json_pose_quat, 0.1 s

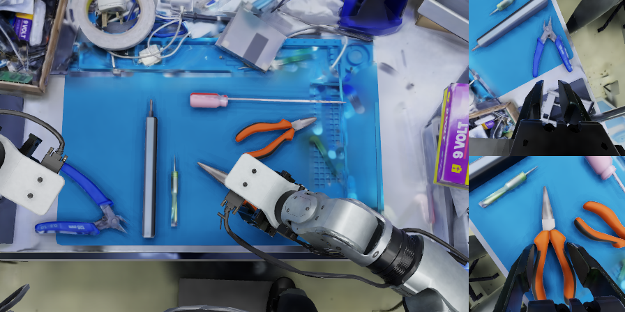R 249 -37 13, 28 42 -86, 84 -55 0, 47. L 240 250 93, -13 -23 -97, -89 46 1, 21. Camera 141 5 847, 19 -1 -98, 4 -100 2
{"right": {"position": [0.249, -0.037, 0.013], "rotation": [0.125, -0.848, -0.460, -0.231], "gripper": 0.047}, "left": {"position": [0.240, 0.250, 0.093], "rotation": [0.116, 0.514, -0.847, 0.064], "gripper": 0.021}}

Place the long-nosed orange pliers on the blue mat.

{"right": {"position": [0.249, -0.037, 0.012], "rotation": [0.124, -0.848, -0.460, -0.232], "gripper": 0.010}, "left": {"gripper": 0.026}}
